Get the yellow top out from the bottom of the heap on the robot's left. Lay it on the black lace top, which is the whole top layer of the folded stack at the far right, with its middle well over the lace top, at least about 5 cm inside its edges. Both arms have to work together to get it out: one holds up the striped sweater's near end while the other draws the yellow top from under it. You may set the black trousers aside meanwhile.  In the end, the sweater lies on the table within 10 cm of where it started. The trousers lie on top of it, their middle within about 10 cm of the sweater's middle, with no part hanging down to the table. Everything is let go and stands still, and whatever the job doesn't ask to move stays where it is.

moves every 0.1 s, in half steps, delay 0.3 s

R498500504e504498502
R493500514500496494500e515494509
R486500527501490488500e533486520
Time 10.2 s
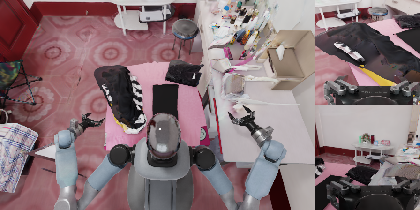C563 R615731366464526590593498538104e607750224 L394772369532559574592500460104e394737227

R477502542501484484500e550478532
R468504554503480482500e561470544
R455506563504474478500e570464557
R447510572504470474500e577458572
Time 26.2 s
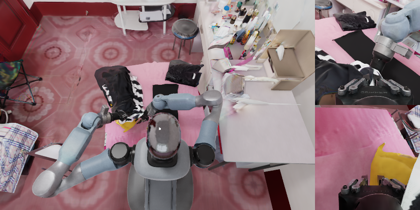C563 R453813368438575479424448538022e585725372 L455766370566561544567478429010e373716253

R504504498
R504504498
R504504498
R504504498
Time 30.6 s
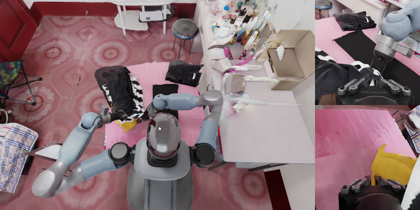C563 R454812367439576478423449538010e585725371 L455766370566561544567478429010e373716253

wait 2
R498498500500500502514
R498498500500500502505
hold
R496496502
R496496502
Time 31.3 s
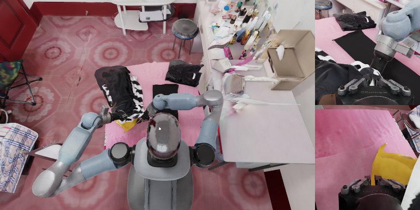C563 R455812367439576478423449538016e585725371 L455766370566561544567478429010e373716253

R496496502
R496498500
R498498502
hold
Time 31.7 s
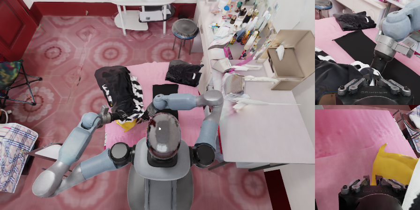C563 R454812367438575478423448538015e586725371 L455766370566561544567478429010e373716253

hold
R498500502
hold
R498502502
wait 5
R500500500504500506500
R500500500507500515500
R504502496507500517500
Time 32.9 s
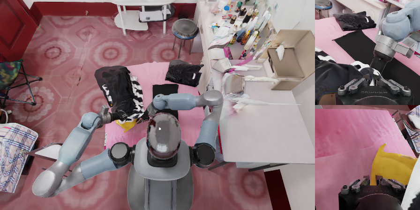C563 R454812368438575478424447537015e587726371 L455766370566561544567478429010e373716253

R505504492507500517500
R503504492507500515500e521500491
R505506492505500512500e514494495
R504504494504498506500
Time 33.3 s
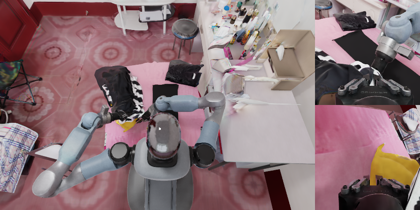C563 R453812368430569483430437534015e590727369 L455766370566561544567478429010e373716253

R506504496
hold
hold
hold
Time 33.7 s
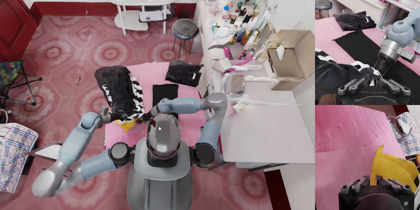C563 R453813368426565484434433532015e593728368 L455766370566561544567478429010e373716253

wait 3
R500500500500500500486
R500500500500500500486
R502502500500500498492
R502502500500500498492
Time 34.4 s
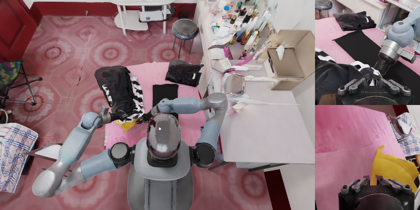C563 R453812367426565484434433533010e593727368 L455766370566561544567478429010e373716253

R500500500500500500492
hold
hold
hold
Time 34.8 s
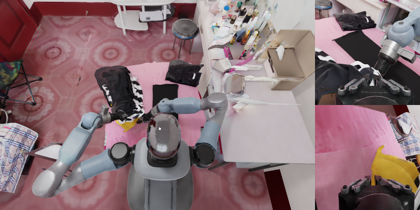C563 R454813367426565484433433532010e593727368 L455766370566561544567478429010e373716253

hold
R508498501
R518494503
R532490504
R540486507
R554482508e539468481
R561478510498500500492e546466475
R563472514496502500492
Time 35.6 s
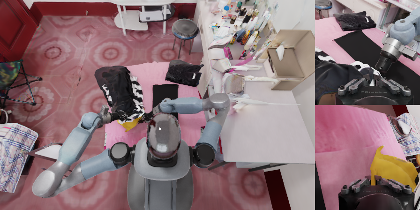C563 R460811368426565484434433533010e599724365 L455766370566561544567478429010e373716253

R563470516494502500492
R561464518492500501492
R559460522490500503492
R556458530488502503492
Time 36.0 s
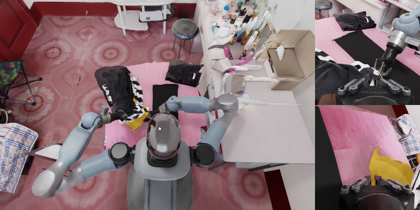C563 R472806370426565482434434535010e607720360 L455766370566561544567478429010e373716253

R556458534486504503492
R556454536486504503492
R554450536486506503492
R552440536486510503492
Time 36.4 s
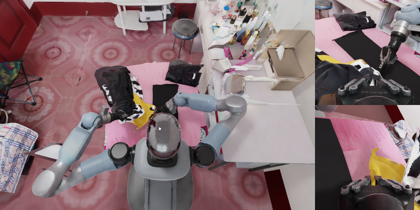C563 R483798373425561475435436541010e614716354 L455766370566561544567478429010e373716253

R552432532486514503492e539490459
R550420528486522503492e548490445
R546410525488526503492
R543398519488528503492
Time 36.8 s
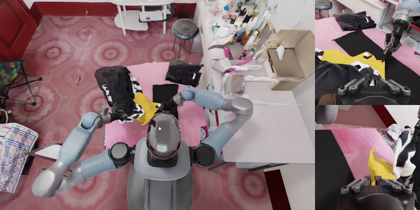C563 R495785379421556474440442555010e622712346 L455766370566561544567478429010e373716253

R541390517488532503492
R541386515488534501492
R541384513488534501492
R537386511490532501492
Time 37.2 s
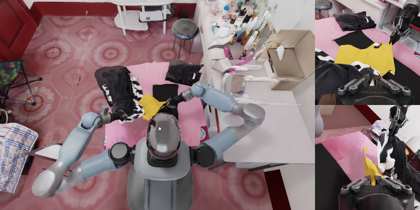C563 R504766384416553487456448573009e631708332 L455766370566561544567478429010e373716253

R537390511490532501492
R531404510492528501492
R527418510494522502492
R520438505494516502492
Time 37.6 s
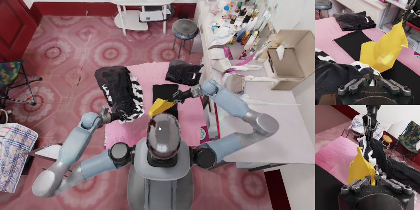C563 R513746387415552502475456587009e637705319 L455766370566561544567478429010e373716253

R514450505496512502492
R506470500500506502492
R502484500
R500494500
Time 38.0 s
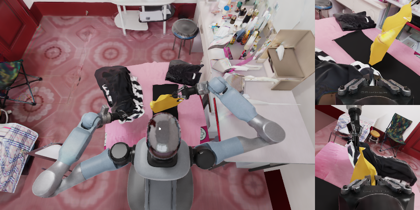C563 R517736388415552509485461591009e639705313 L455766370566561544567478429010e373716253

R498494500
R498494500
R498494500
R500494502
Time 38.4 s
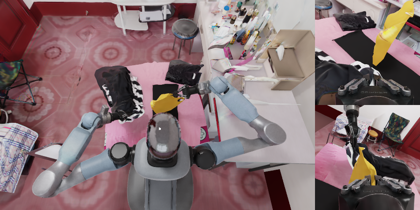C563 R517735388415552509486460591009e640705312 L455766370566561544567478429010e373716253

R500496500
hold
hold
R500496504500502500492
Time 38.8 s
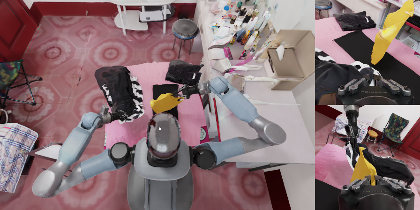C563 R517734388415552510486460590009e640705312 L455766370566561544567478429010e373716253

R501496510
R503494518500506500492
R504494526500510500492
R504492534500514500492
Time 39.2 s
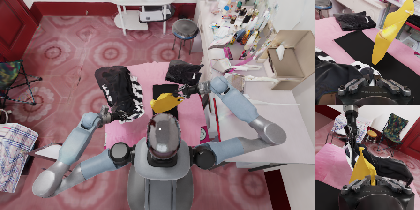C563 R517733389415551511487460591009e640705312 L455766370566561544567478429010e373716253

R505490540500516500492
R507486547500518498492
R508484555500520498492
R510480563500524500492
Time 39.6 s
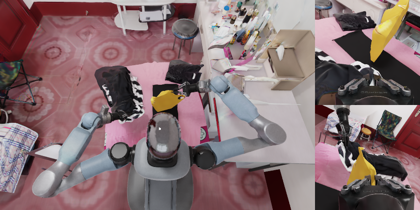C563 R518732395416551518495460591009e639704313 L455766370566561544567478429010e373716253

R511480569500526500492
R511480571502526500492
R511480571502528500492
R515482569500528500492
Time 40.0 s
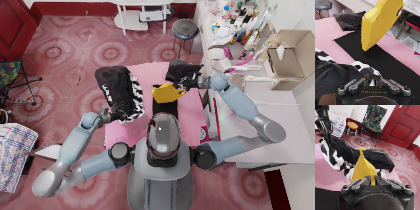C563 R520729408421552532510460591009e638702315 L455766370566561544567478429010e373716253

R515482567500526498492
R521484570500524498492
R523484568500524500492
R531488568500524500492
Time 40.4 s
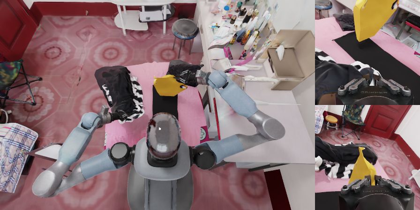C563 R523725422429552547528460587009e636700318 L455766370566561544567478429010e373716253

R532492564500524500492
R538496565500524500492e487472511
R540498563500522500492e485468509
R546500563500522498492
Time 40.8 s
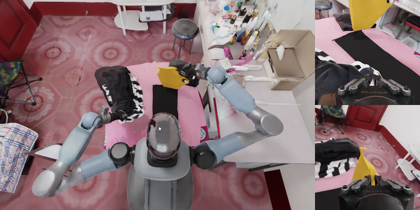C563 R528723435438552559543460581009e634697322 L455766370566561544567478429010e373716253

R550502562500522498492
R548502562500522500492
R548504562500522500492
R548506562498520500492e481468515
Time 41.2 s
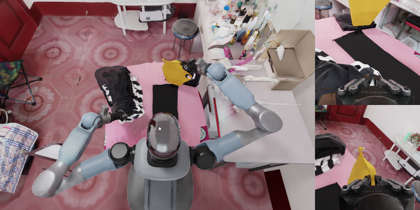C563 R536722447448552568554459573009e632693324 L455766370566561544567478429010e373716253

R548504562498520500492e477462514
R554500564500522498492
R552500562500522498492
R550504562500522498492
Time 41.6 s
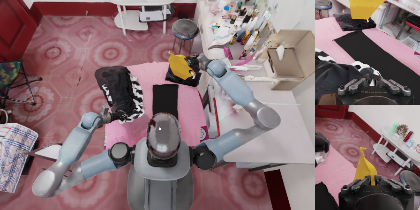C563 R545722459458552574565460565009e629690328 L455766370566561544567478429010e373716253

R550504562500522498492e470468522
R550502562500522500492e466462522
R554498562500522498492
R556498562500522498492
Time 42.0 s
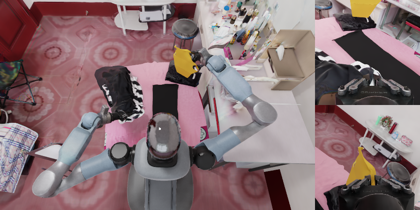C563 R556723473471552580575460553009e624685333 L455766370566561544567478429010e373716253

R552502562500522498492
R552502562500522500492e458474531
R550500560500520500492e454468531
R558496560500518496492
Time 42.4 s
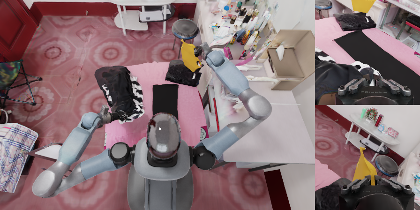C563 R565723484483552584582460541009e617681338 L455766370566561544567478429010e373716253

R558496558502516498492
R538502537500510500492
R532504530500506500492e471486516
R530502532500506498492e465482518
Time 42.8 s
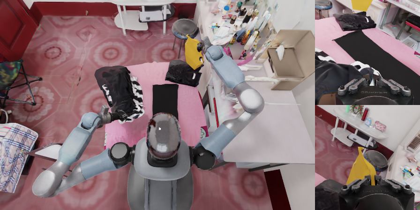C563 R574722494492552585586460532009e611678343 L455766370566561544567478429010e373716253

R532498528500506496492
R526496524500506498492
R523500522
R519504519
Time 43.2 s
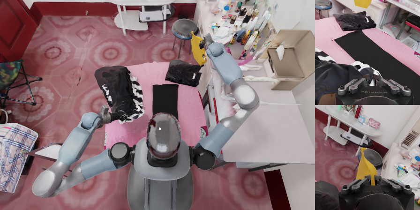C563 R579722500496552585587459529009e606677347 L455766370566561544567478429010e373716253

R517502513e479488507
R513502511e477484506
R511496509
R515496509
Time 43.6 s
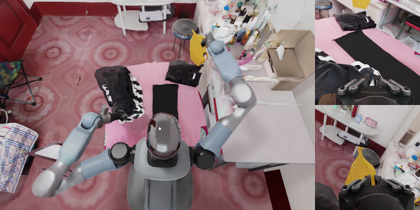C563 R582723503497552585587460528009e603677349 L455766370566561544567478429010e373716253

R511500509500502500492
R507502509
R508502507e484492505
R510500507e482490505
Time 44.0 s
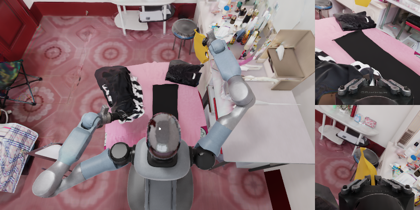C563 R584722505498552585587460527009e600675350 L455766370566561544567478429010e373716253

R510498507
R506496504
hold
hold
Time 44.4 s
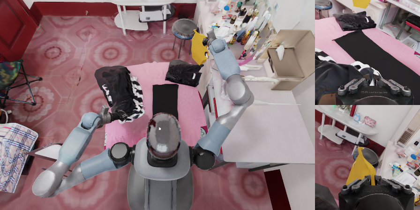C563 R585722506498552585588460527009e599675351 L455766370566561544567478429010e373716253

hold
hold
hold
hold
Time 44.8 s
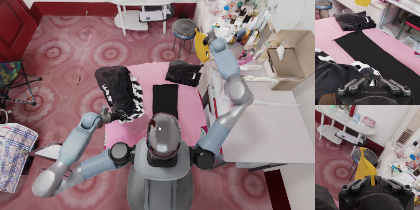C563 R585722506498552585587460527009e598675351 L455766370566561544567478429010e373716253

hold
hold
R500512500
R498522498
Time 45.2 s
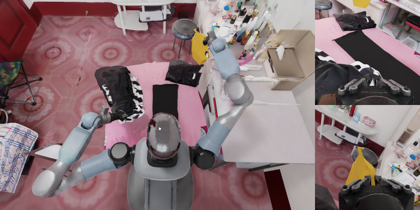C563 R585722506498552585587460527009e598675351 L455766370566561544567478429010e373716253

R492540493
R489552491
R475556484500498498492
R464552477500496496492
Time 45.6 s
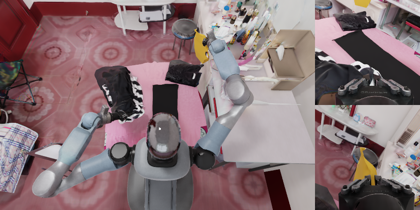C563 R585727506498551586587459526009e599676351 L455766370566561544567478429010e373716253

R450546470500492496492
R446538468500492496492
R446540468500494496492
R446542468500494496492
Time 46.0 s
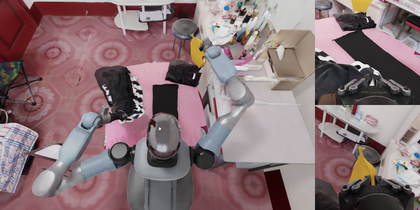C563 R578735503497551586586457528009e601677351 L455766370566561544567478429010e373716253

R446546468500492496492
R448546468500494496492
R450548470498494496492
R448552468498494498492
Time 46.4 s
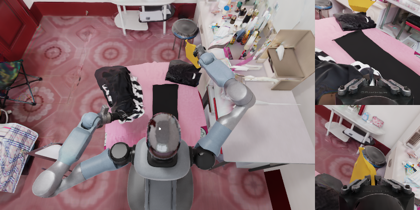C563 R568743497495550586583454532009e601676350 L455766370566561544567478429010e373716253

R448548470500494496492
R446552470498494496492
R446552470498492494492
R452556471498492494492
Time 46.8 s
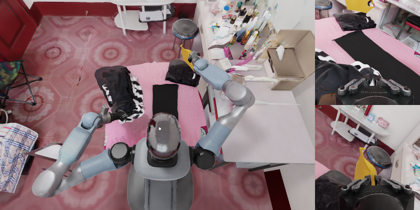C563 R558753491493550586580451534009e600677352 L455766370566561544567478429010e373716253

R456562471497492492492
R460566471497492492492
R458562473497492492492
R460562473497492490492
